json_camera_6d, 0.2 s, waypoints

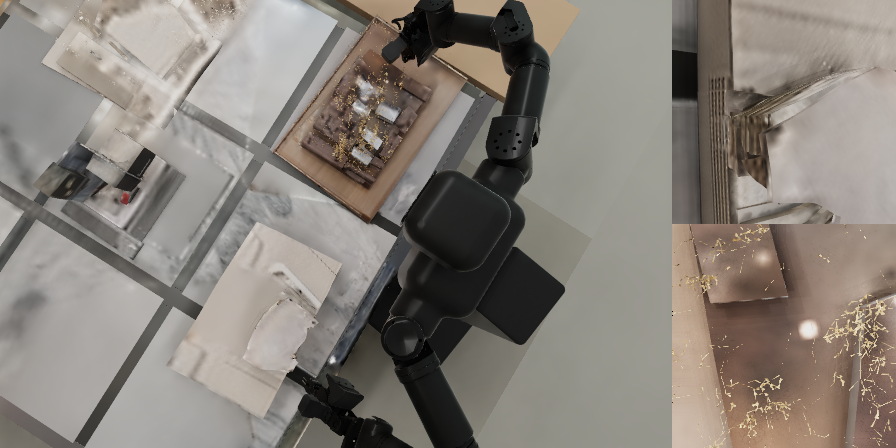R 249 -586 1382, -1 11 99, -65 -75 7, 0. L -87 491 1220, -57 -24 79, 50 -86 10, 0. Camera 1386, 1 -10 -99
{"right": {"position": [0.249, -0.586, 1.382], "rotation": [-0.756, 0.650, -0.079, -0.654, -0.753, 0.071], "gripper": 0.000}, "left": {"position": [-0.087, 0.491, 1.220], "rotation": [-0.655, -0.444, -0.611, 0.496, -0.863, 0.096], "gripper": 0.000}}

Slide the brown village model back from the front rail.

{"right": {"position": [0.239, -0.599, 1.390], "rotation": [-0.667, 0.741, -0.081, -0.745, -0.663, 0.069], "gripper": 0.000}, "left": {"position": [-0.087, 0.491, 1.220], "rotation": [-0.655, -0.443, -0.612, 0.495, -0.864, 0.096], "gripper": 0.000}}
